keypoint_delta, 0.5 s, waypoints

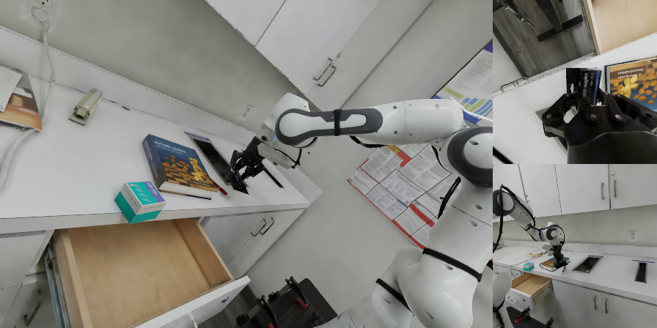R 183 314 775, 1 100 0, -92 1 -40, 40. Camera 404, 22 30 93, 81 -58 0

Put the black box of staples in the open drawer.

R460516269458501491538500512
